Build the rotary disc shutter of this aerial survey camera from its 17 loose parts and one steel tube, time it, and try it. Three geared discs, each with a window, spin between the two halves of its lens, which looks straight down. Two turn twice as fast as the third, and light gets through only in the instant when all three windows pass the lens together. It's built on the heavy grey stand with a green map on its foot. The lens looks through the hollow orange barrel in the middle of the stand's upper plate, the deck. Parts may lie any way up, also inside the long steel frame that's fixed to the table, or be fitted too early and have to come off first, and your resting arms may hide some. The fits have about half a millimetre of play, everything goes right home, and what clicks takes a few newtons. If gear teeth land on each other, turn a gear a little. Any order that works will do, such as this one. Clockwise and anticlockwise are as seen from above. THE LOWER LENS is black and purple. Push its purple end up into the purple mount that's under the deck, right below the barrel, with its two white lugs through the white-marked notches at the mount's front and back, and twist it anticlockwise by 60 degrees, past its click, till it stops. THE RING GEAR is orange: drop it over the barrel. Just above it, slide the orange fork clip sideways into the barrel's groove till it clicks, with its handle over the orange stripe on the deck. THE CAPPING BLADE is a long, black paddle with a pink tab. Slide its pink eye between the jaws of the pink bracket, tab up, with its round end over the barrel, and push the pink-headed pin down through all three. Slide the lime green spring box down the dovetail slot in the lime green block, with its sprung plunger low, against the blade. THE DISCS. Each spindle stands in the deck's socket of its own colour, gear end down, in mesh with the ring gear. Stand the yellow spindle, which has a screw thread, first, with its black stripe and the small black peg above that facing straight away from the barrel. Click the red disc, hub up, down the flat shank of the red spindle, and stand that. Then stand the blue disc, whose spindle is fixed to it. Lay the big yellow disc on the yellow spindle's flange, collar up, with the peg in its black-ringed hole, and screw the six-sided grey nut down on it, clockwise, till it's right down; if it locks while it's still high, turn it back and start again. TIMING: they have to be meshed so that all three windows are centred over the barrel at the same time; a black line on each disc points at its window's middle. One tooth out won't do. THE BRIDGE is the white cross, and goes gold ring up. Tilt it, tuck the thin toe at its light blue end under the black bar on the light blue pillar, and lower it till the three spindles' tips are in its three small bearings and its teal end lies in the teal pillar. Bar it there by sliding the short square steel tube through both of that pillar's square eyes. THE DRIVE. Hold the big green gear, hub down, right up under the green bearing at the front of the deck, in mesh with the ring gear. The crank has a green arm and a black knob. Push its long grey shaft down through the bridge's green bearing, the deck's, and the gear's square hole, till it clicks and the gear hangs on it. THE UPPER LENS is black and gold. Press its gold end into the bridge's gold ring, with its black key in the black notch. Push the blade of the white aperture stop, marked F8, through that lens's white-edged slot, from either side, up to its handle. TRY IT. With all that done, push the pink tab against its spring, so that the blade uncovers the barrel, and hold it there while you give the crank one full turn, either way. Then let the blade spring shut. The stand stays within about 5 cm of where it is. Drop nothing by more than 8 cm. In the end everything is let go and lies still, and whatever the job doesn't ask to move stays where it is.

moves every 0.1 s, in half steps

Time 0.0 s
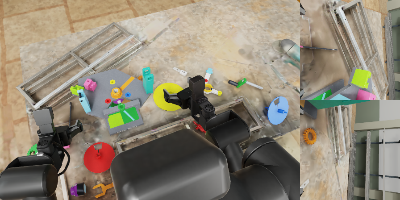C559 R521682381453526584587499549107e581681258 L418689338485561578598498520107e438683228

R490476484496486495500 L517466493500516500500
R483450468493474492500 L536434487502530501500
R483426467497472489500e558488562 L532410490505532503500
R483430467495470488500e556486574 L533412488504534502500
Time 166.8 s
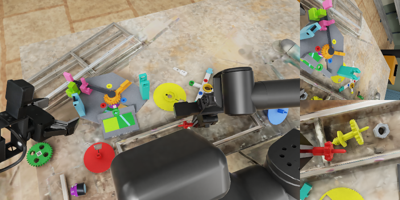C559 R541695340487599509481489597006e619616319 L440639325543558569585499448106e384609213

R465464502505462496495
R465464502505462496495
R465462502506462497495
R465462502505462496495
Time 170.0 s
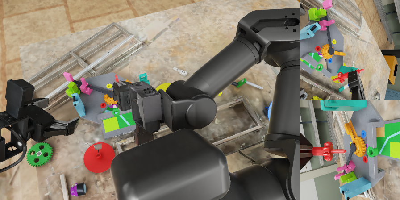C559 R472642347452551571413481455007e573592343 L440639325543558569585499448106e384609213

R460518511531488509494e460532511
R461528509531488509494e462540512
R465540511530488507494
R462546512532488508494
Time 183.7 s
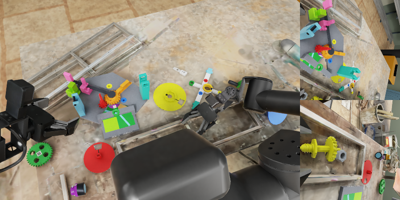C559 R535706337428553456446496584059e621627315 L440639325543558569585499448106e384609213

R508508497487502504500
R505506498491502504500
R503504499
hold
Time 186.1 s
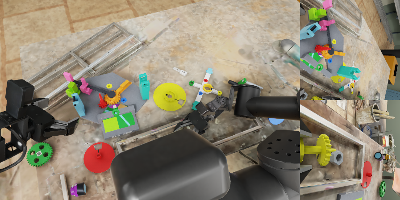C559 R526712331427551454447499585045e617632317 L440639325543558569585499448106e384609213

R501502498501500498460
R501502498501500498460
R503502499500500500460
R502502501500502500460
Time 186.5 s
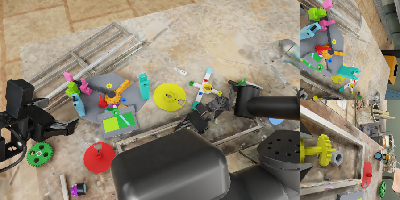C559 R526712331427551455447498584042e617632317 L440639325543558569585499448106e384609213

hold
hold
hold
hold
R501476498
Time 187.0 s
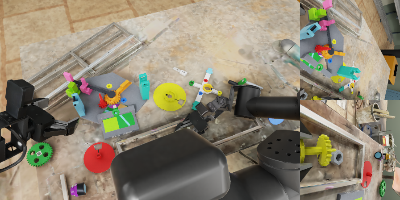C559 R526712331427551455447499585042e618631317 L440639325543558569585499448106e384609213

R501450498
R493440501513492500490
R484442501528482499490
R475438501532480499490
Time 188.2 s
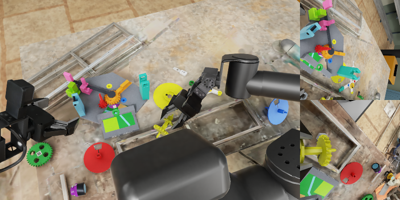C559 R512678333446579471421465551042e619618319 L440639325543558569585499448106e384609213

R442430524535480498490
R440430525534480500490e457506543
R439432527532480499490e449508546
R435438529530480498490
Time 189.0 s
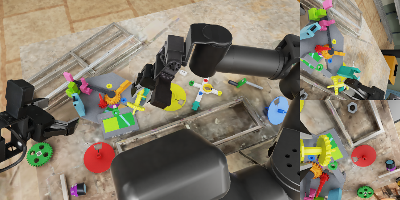C559 R487656346455590498411456507042e597616337 L440639325543558569585499448106e384609213

R441456535530482498490
R461472523519488498490
R459476526519488498490
R450472535527484496490
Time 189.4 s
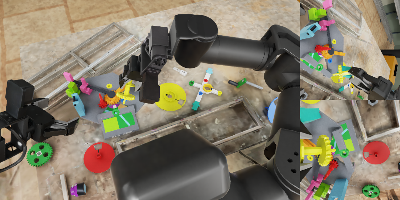C559 R478651353457590509410458491042e587614341 L440639325543558569585499448106e384609213

R462476521519488498490
R465482525519488498490e460496511
R454484537529484497490e448494514
R446486535531480496490
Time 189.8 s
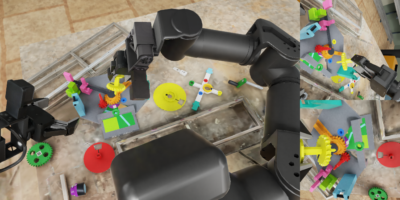C559 R470648359458588520411463474042e577612344 L440639325543558569585499448106e384609213

R450490535531480496490
R455498535531482496490
R460506533531482496490
R467518528530480495490
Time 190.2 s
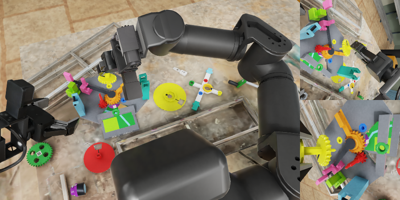C559 R461649367456583535415474454042e568609345 L440639325543558569585499448106e384609213

R473526526530480495490
R482534522530482495490
R489538517527484496490
R495532506517488498490
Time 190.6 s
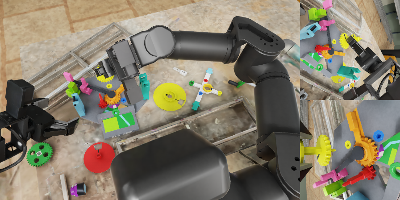C559 R458656372454576546420487441042e566610345 L440639325543558569585499448106e384609213

R500528500511492497490
R502524501510492498490
R502524501510492498490
R502520501508494497490
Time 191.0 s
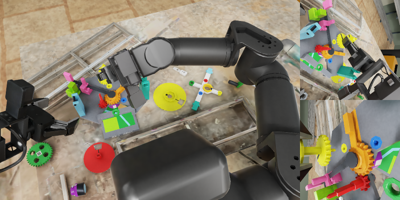C559 R458660373452573549423493436042e567612345 L440639325543558569585499448106e384609213

R501514498505496498490
R503512499505496498490
R502514501505496498490
R500514500504496500490e503516499
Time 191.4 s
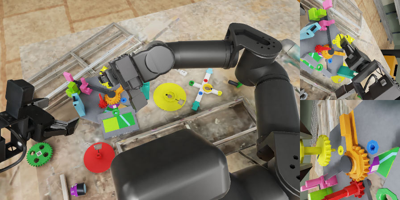C559 R458663374452571551425497434042e567614345 L440639325543558569585499448106e384609213

R501510498e503514499
R499504497
hold
R498496499
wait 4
R498502499503498499490
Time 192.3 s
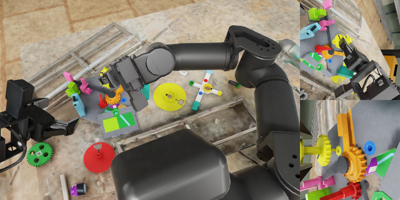C559 R458664374451571551425497433042e568615345 L440639325543558569585499448106e384609213

R497504496
R498510495
R500514496
R499514497
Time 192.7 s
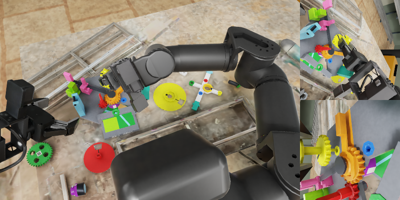C559 R458666373451570552426498433042e567616345 L440639325543558569585499448106e384609213

R499514497
R500514500
R501514498
R500508500
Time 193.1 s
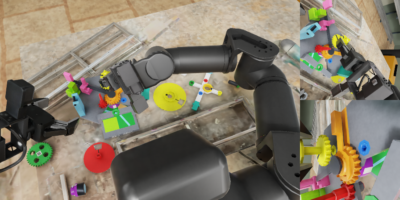C559 R458668373451570551426498433042e567617345 L440639325543558569585499448106e384609213

R500506500
hold
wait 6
R500504500
R500508500
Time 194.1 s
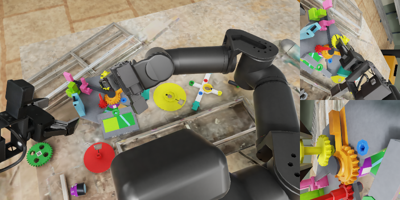C559 R458669373451570552426498433042e567617345 L440639325543558569585499448106e384609213

R500512500
R500512500
R501512498
R501512498
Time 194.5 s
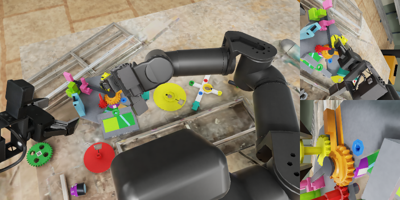C559 R458671373451570552426498433042e567618345 L440639325543558569585499448106e384609213

R500506500
hold
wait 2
R500500500500500500516 L509502496499516502492
R500500500500500500516 L516502490498532504492
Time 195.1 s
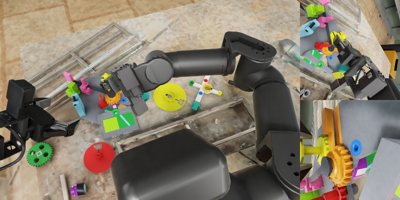C559 R458672373451570552426498433047e568619345 L442638324548558565580500440103e384609213

R511484488500500500513 L515518488498536504486
R524468476 L515536485498536504490
R527458474 L517556480495536504487
R525456473 L516566477497536505491
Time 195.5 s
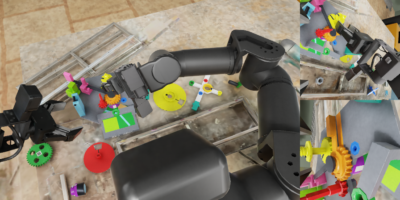C559 R462667369451571551426498433055e571617345 L445644322561560552563503423089e384608215

R508454475490508506510 L516572477496534503488
R491452478481518510510 L514574478495532502492
R488464485486514509507 L507556486496522503495
R497472485485512508507 L505556487496522503492
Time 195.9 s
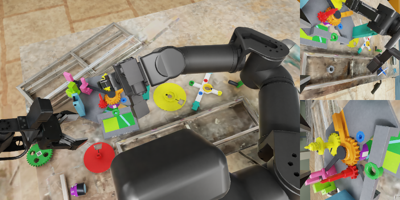C559 R462659364452574548420487441066e572616345 L448658318570562535542504410076e383606220

R509474487480518508506 L507566483498528504493
R507476490485516508500 L504562484496522503495
R512478490483516507506 L504562484495522502492
R517476489478518509505 L503570486495528504493
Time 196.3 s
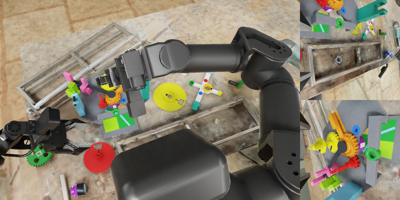C559 R464654362454578543415475455073e573616344 L449669315574564521524504403067e382604228

R513478493485514508500 L502562488495524504500
R515480492485516508505 L499562488496524503493
R522478489478520509500 L499570488498530504493
R517482493483516507500 L498558490495522504495
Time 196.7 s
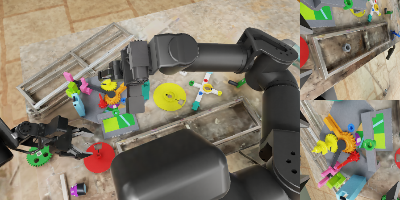C559 R467649360455580538412465470078e577617344 L449682313575566506506503400058e383603242

R520482492483516507505 L497558494495524504493
R525480486475520509500 L495566497500534504494
R519482494485514508500 L495550497498522504500
R519484494485514508500 L493546501496522503500
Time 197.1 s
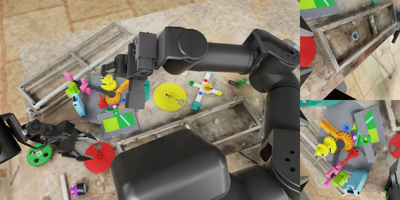C559 R471646358454583532411456486082e580618343 L448692312573568492487502401052e386607255

R525482491476522508500 L488554505498534504500
R530478491474526511507e521518490 L483560511499538506500
R528478490474524511507e522520491 L478556516499536506500
R531482489472524510508 L473544522499536506500
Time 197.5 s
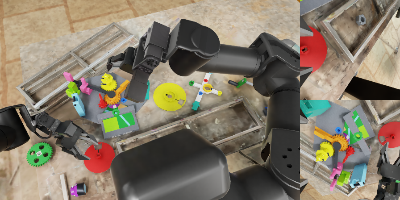C559 R476641356453585524414449511089e584621341 L444703315565570472460500408052e393615269

R531482492474524511500 L470536527497538505500
R530484491474524511505 L483520520499520502500
R529484492472524510500 L497510510
R529486492473524513505
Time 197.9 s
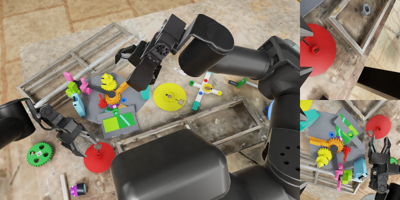C559 R482638355449585516423447536094e589623339 L442706317560571463449499414052e399621276

R529486492473524513500
R529488492476526512506
R528488494477526515500
R527492491477526515505
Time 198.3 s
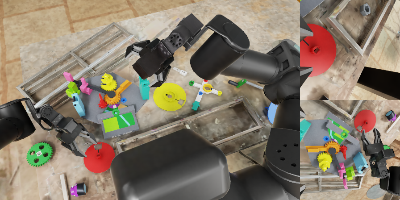C559 R487635353443582510438449560100e593626337 L441706318560571463449499414052e399621276

R528494494477526515500
R526494493478526516505
R525496495478528516500
R523498494477526515500
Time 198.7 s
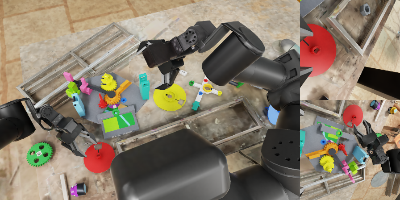C559 R492634353436577509457455579105e597631334 L441706318560571463449499414052e399621276

R521500495477526515500
R519500494478526516500
R517502493478526516500
R516504495477526515500
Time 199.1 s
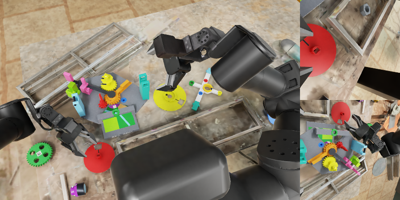C559 R496634353430571510479466592105e596638331 L441706318560571463449499414052e399621276

R514506494477524515500
R513508496477526518500
R512510495477526518500
R510512494477524513500
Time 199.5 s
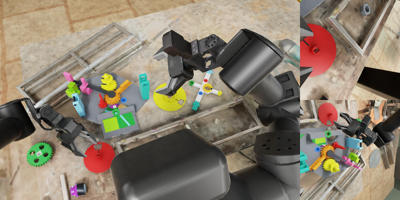C559 R498637351425565511496479598105e595645328 L441706318560571463449499414052e399621276

R516506504477530513500e549470487
R517502502479528514500e539480486
R516500499478530516500e530498482
R515504501476530517500e518516478
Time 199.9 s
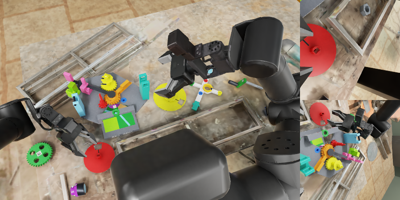C559 R499638351422560516513491599105e600643326 L442706318560571463449499414052e399621276

R512506504479524514500
R508506506490512506500
Re512496495
Re510492498
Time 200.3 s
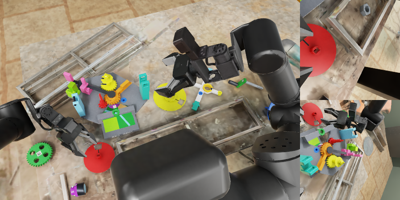C559 R501639353420558518521498598105e602645323 L442706318560571463449499414052e399621276

hold
hold
hold
L513514496502500501486
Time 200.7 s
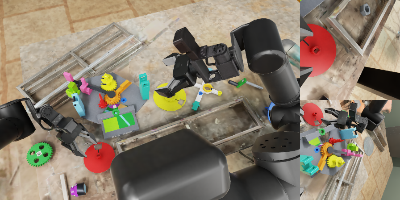C559 R501639352421558518521498598105e603644323 L442706318560571464449500414050e399621276

L523524490502500501486
L520518488500502500491
L515516488
L515518488
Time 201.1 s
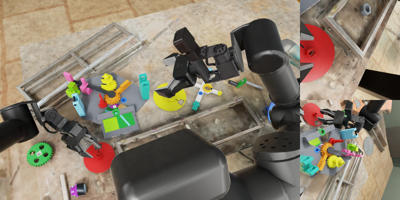C559 R501639352421558518521498598105e603644323 L445710317561572465449501414039e399622276

L514516487
L512514490
L511514492
L510514489
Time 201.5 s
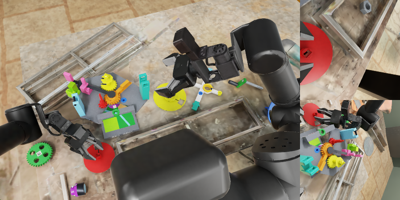C559 R501639352421558518521498598105e603644323 L448712315561572465449501414039e399623277

L509512491
L506508492
L505508494
L505510494
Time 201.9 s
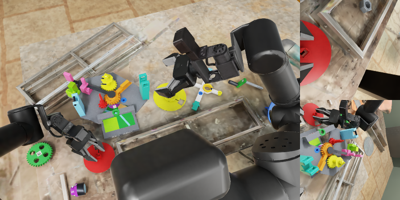C559 R501639352421558518521498598105e603644323 L449714314561571465449501414039e400623277

L504508493499500502461
L500504496499500502461
L499500497499502502475
L499500497499502502484
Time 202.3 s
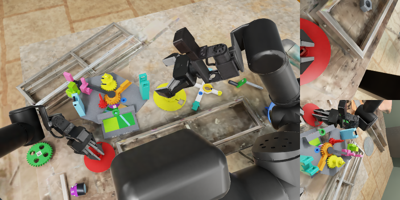C559 R501639352421558518521498598105e603644323 L449714314560572465449500414017e400624277

L499502497499500502484
L499502497500500500484
hold
hold
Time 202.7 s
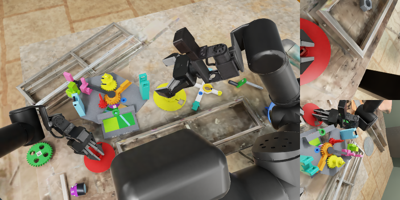C559 R501639352421558518521498598105e603644323 L449714314560572465449500414017e399623276

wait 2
L500476500
L500450500
L500420496501484498490
L502406488504468497490
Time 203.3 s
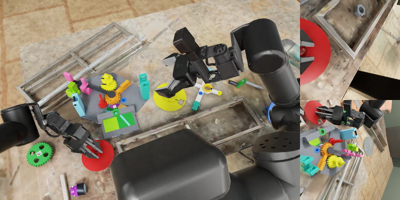C559 R501639352421558518521498598105e603644323 L449704313563572470457500410017e394615270

L501404485505464496490
L502404488505464496490
L500410496505464496490
L500412500505464494490
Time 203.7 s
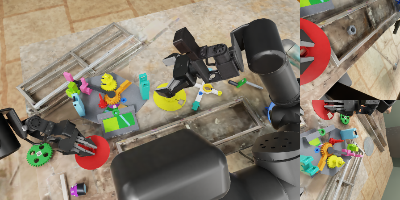C559 R501639352421558518521498598105e603644323 L449686311570570490483503401017e386603251

L498418504505464496490
L499422506505464496490
L498424512506464497490
L496428516506464497490
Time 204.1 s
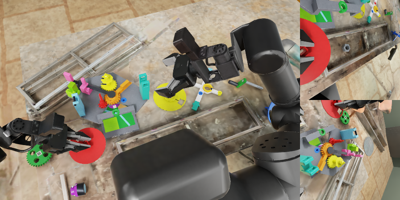C559 R501639352421558518521498598105e603644323 L447671312571569512511506401017e383601232

L497432519507464495490
L498438521505464494490
L498442526505464496490
L497444528506464497490
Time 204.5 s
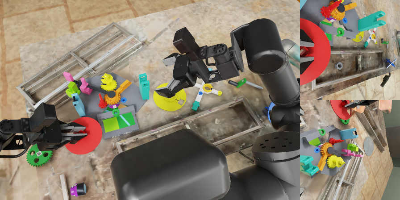C559 R501639352421558518521498598105e603644323 L446660317567566533539507408017e383605220

L498448530506464497490
L498452530506464497490
L498454535504466497490
L498456539501466498490
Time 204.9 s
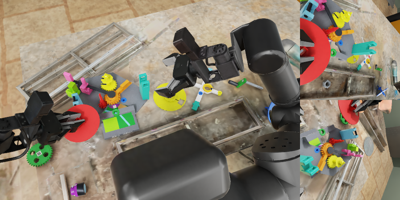C559 R501639352421558518521498598105e603644323 L445652325557563553563508423017e383604219

L497462550497466501490
L501466555495466502490
L501478559495464502490
L505488559493464501490
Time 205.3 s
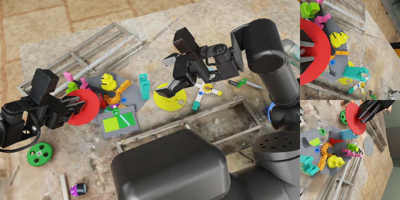C559 R501639352421558518521498598105e603644323 L445646336540566564582505443017e385591229

L513498558491466500490
L517504558493466501490
L523518550494468499490
L527522539494472499490
